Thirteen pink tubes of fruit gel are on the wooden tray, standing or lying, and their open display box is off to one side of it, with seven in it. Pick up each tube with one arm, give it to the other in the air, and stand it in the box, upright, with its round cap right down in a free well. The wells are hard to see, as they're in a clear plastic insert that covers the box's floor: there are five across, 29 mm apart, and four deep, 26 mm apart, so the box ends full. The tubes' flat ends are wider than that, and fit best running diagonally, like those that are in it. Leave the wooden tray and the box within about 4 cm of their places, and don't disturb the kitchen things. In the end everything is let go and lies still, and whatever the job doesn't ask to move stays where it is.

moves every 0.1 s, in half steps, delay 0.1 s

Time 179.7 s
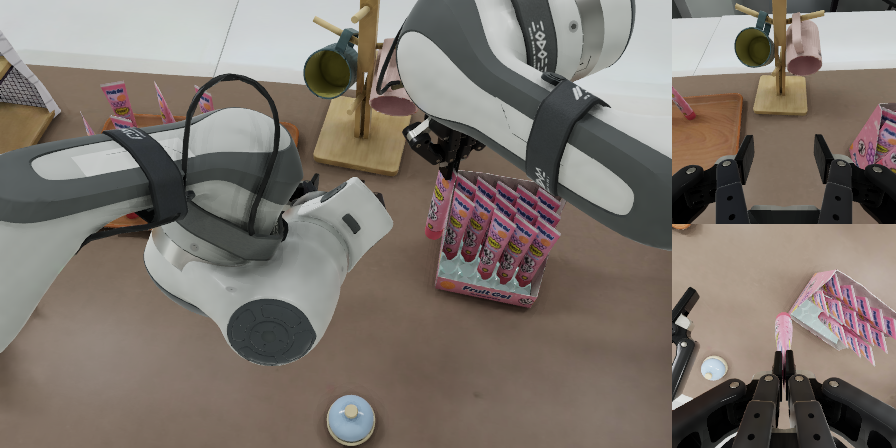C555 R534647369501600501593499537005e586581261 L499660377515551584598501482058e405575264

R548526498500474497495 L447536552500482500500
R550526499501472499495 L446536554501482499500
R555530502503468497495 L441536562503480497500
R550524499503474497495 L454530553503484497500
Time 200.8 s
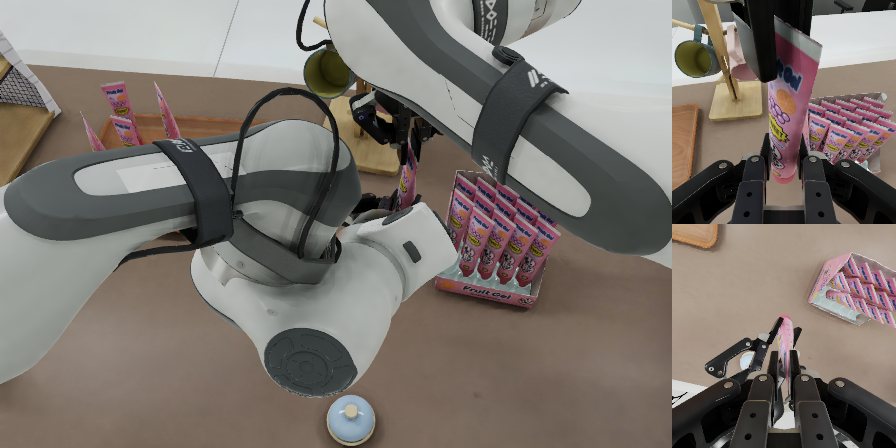C555 R519632363503600500599497517012e579584263 L522654365531550581593499465024e408576266

R503504494499496504500
R501502493
R501500493
R500500494
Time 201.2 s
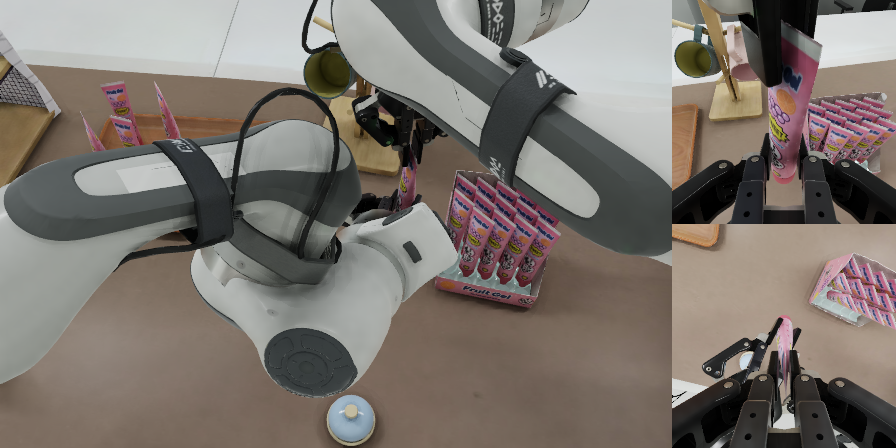C555 R520632363501600500598498518012e580583262 L522654365531550581593499464024e408576266

hold
R497500500500500500488
R496500502500500500488
R497500503500500500488
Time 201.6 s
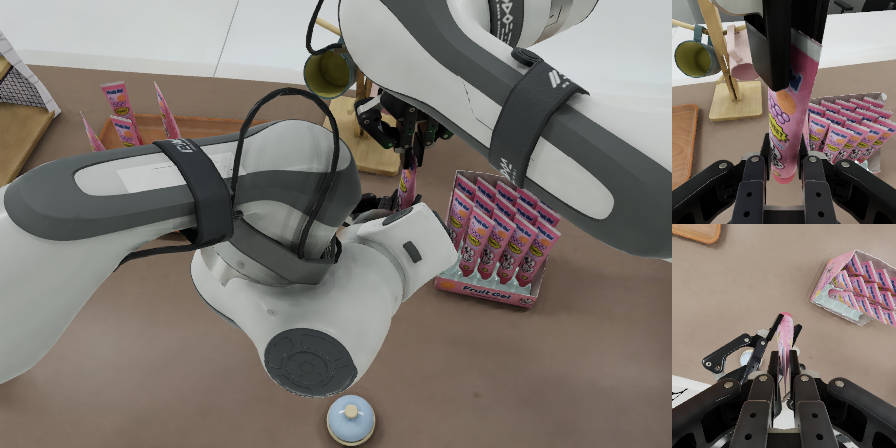C555 R520632362501600500598499519009e581582262 L522654365531550581594499465024e408576266

R497500503500500500495
R497500503500500500495
R497500503500500500495
R497500503
R497500503
R497500503
R497500503
R497500503
R497500503
R497500503 L501500499500500500533
R497500503 L501500499500500500533
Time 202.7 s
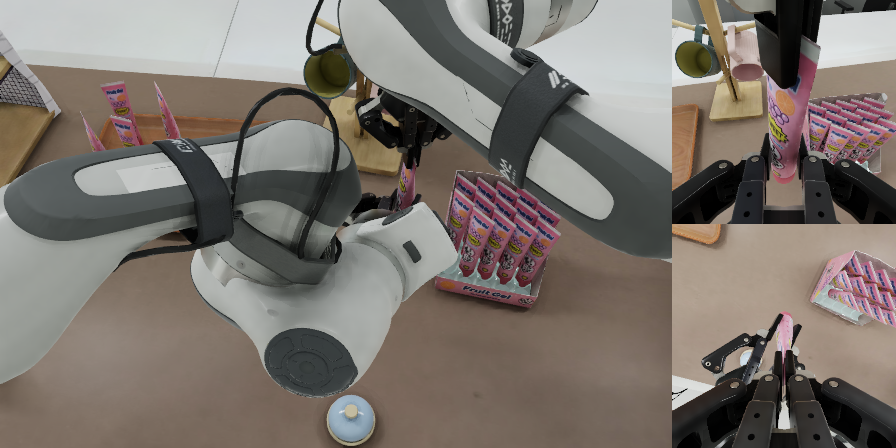C555 R520632362501600500598499519005e581582262 L522654365531550581594500465024e408576266

R497500503 L501500499500500500533
R499500504 L500500500500500500523
R500500506 L497500500500498500510
R503498506
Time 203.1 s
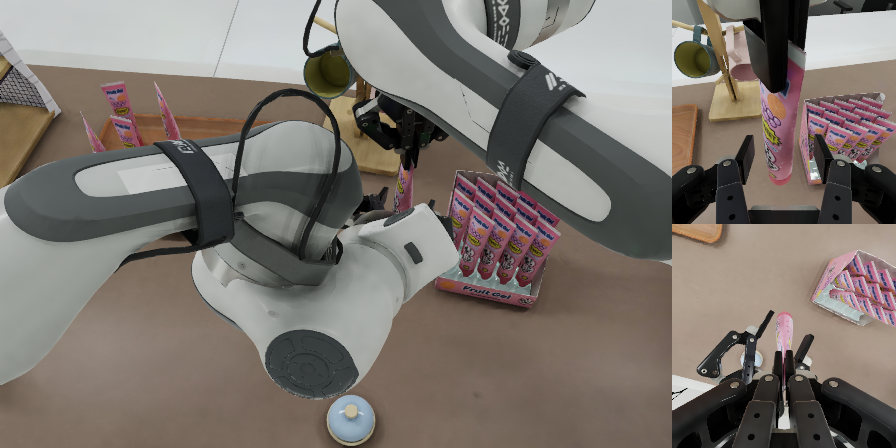C555 R520632361501600500598499519005e581582262 L522654365531549581593499464057e408576266

R502498504
hold
hold
hold
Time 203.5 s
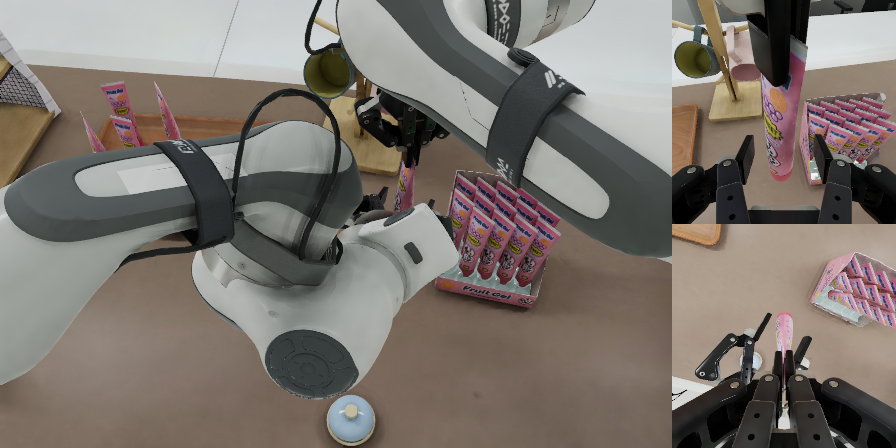C555 R520632362501600500598499519005e581583262 L522654365531549581593500464057e408576266

hold
hold
hold
hold
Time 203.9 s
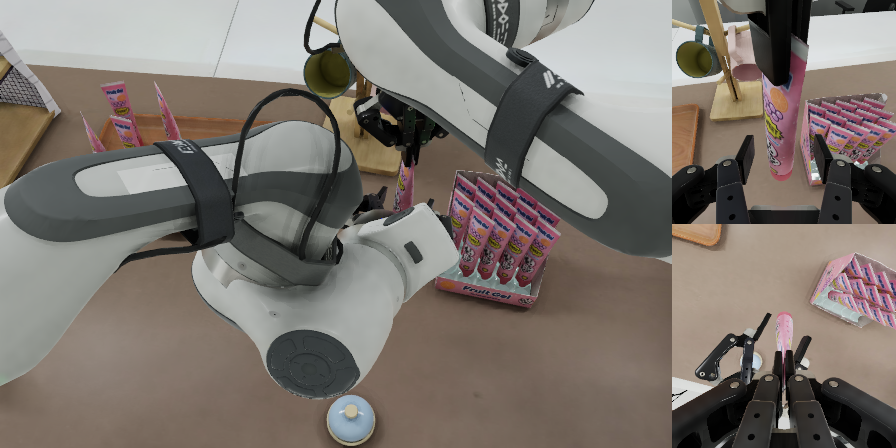C555 R520632362501600500598499519005e580583262 L522654365531549581594500465057e408576266

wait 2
R503500506 L495494490
R506500514 L492488479
R520510526500494500495 L474480466
R534520534500488500495 L455472454501498501500
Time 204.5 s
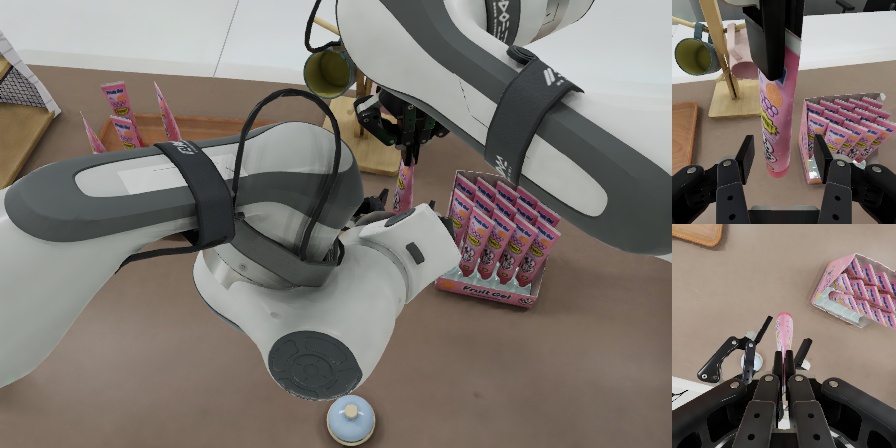C555 R520632363500600500598500519005e580583262 L523654364531550581594498466057e407576265

R547540529500478500495 L423484468502490504500
R555552520500470500495 L399496484503486506500
R550558507501470501495 L395506497502484507500
R552560496501468501495 L391518510500484506500
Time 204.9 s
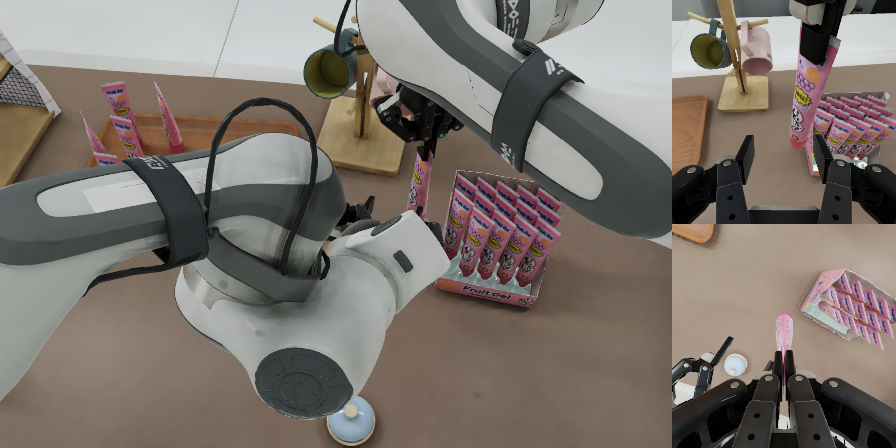C555 R526637368501600500595499530005e581583264 L516653361527551582596497471057e404575260

R556558486503466500495 L389524521499482504500
R561556480503464500495 L387528527499480501500
R553540478503472500495 L412520520499484501500
R556540477503472500495 L412520517499484499500
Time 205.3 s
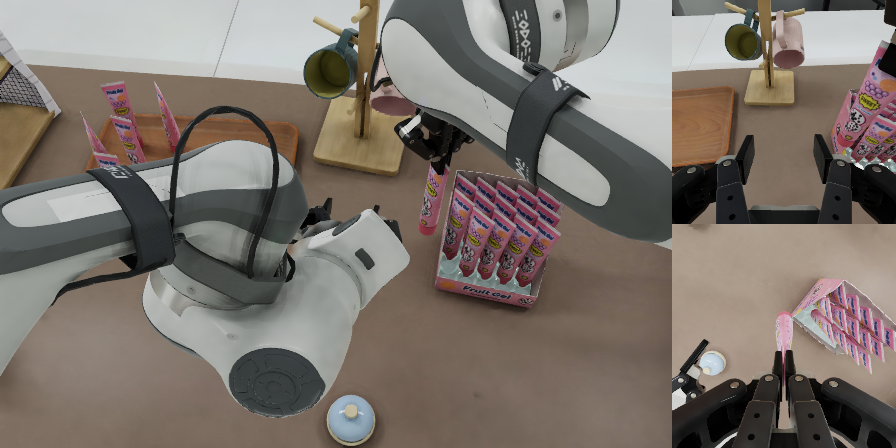C555 R532646370501600500590500544005e584582263 L503657364518552584598500479057e401575257

R558544477504470498495 L410520519500484500500
R564552480504466498495 L399524522500480500500
R553542480504472498495 L416516515501484499500
R546544482504476498495 L413516516501484499500
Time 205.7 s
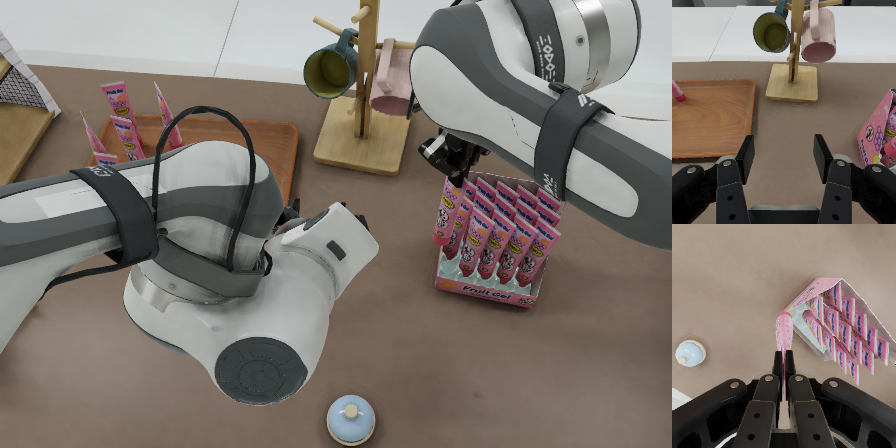C555 R538652370500600500583500556005e587580261 L493662368510553584599500489057e400575256

R540546485504478498495 L409516517501484499500
R538554488506478497495 L399520522503482500500
R532544489506482497495 L417514517503488500500
R525540490506488497495 L417516517503488500500
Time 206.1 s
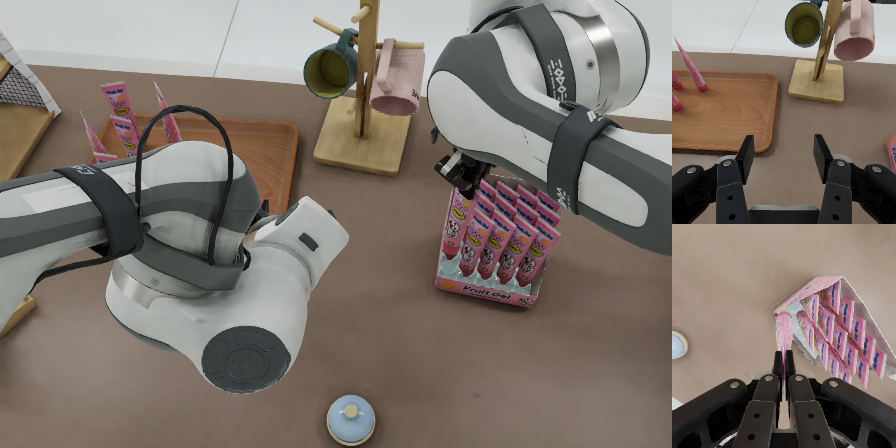C555 R542659370500600500577500564005e589580260 L482666372502555584600500498057e399575256

R518536492504492498495 L413516518506486500500
R515536495504492498495 L403520523506484500500
R513530495503494497495 L420514517506488500500
R511530497503494497495 L419516518504488501500
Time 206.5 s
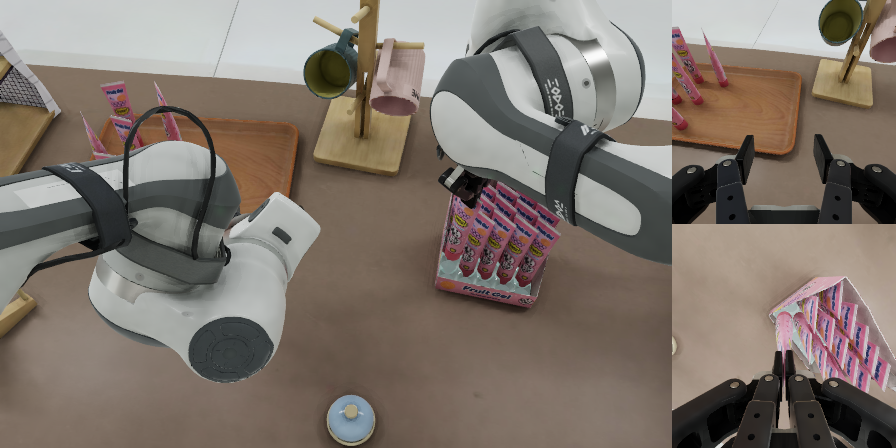C555 R543663370500600500575500566005e589580260 L471670375494555584600500507057e399575256

R507532498 L415516520504486501500
R506534503 L405522524504484501500
R504530501 L424516518504488501500
R503530503 L423520519503488500500
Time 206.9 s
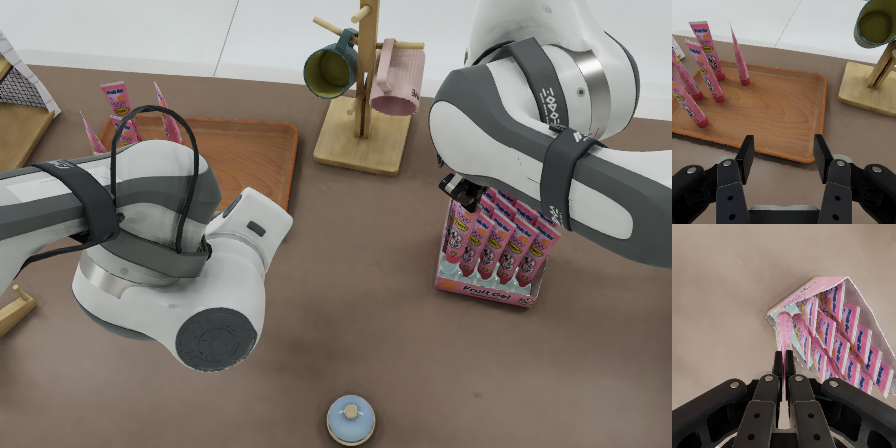C555 R544666371501600501575499566005e589580261 L460673379487554583599500516057e399575256

R503530503 L422524521504486501500
R500532503 L411530527504484501500
R500526500 L430528520503488500500
R499524499 L429534522503488500500
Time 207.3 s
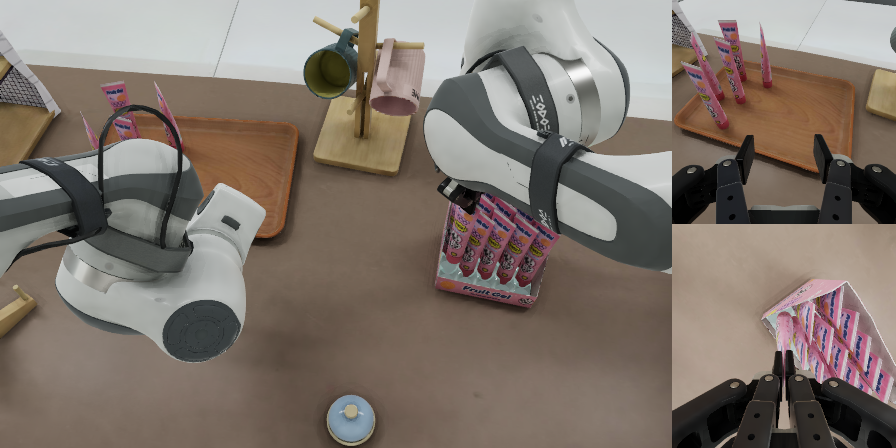C555 R544669372502600501574498567005e587581262 L449676382479553582597500525057e399575257

R497522500 L425536526503486500500
R497520500 L414542530501484501500
R497518500 L432536525501488501500
R497518500 L430538526501488501500
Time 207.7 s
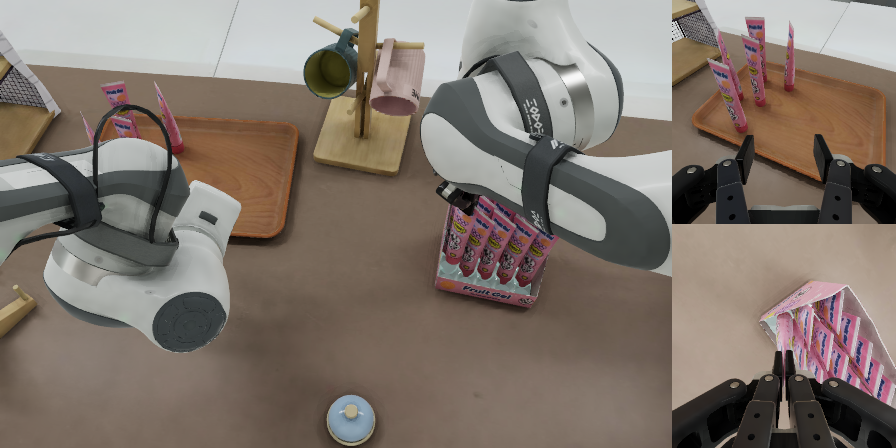C555 R544671373502600501574498567005e586581263 L439680385472552581594500533057e400575260

R496516502 L426538528501486501500
R496516502 L418540531501484501500
R496514502 L435534527501488501500
R496514502 L442536528501490501500
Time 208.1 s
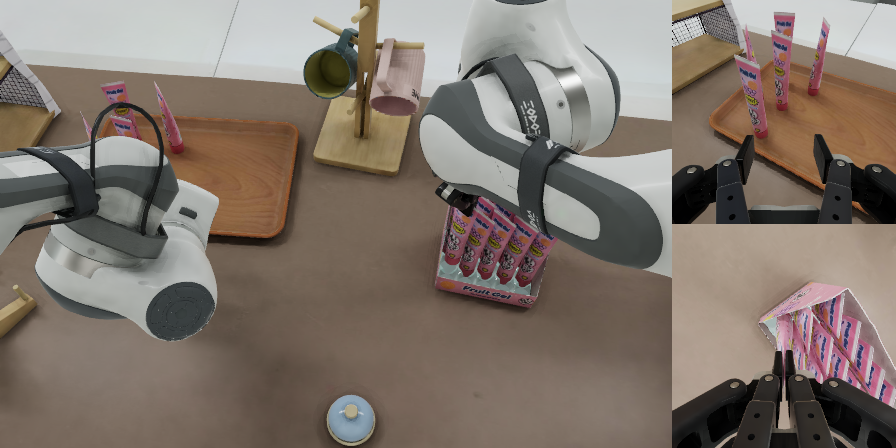C555 R544672374502600501574498567005e586582263 L428684388464551578591500542057e401575264

R496512502 L450532528503492500500
R496510502 L453530531503494500500
R496510502 L459530530503494500500
R494508500 L470522527
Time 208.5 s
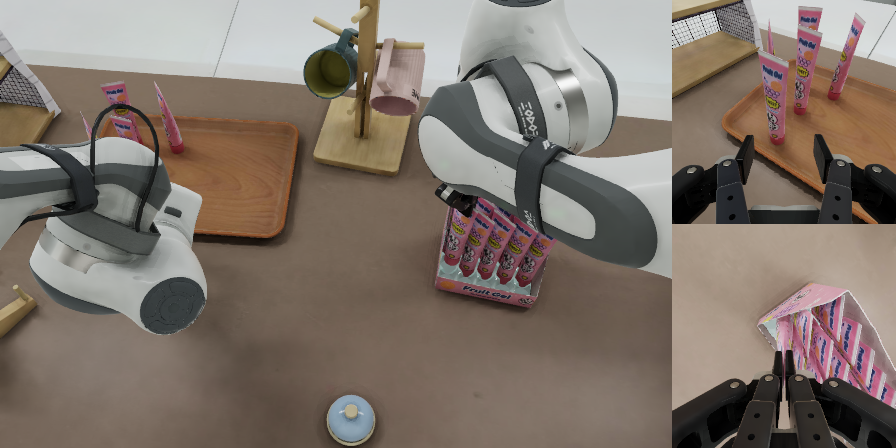C555 R544673374502600501574498567005e585582264 L421688390460550577589500547057e401575268

R494506500 L480524525
R496506499 L487524523
R496506499 L488524522
R496506499 L488524522
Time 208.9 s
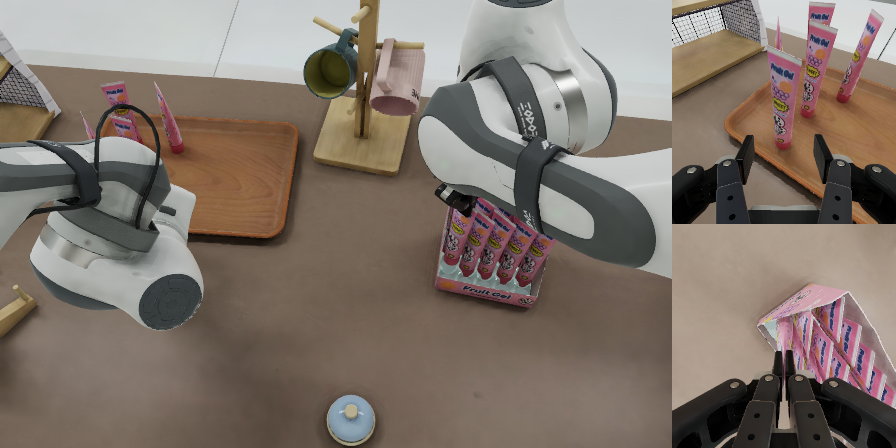C555 R544673374502600501574498567005e585582264 L417691392458550576587500549057e402576272

R497506497 L488522522
R498504496 L488522522
R498504496 L488524522
R500502494 L491520519
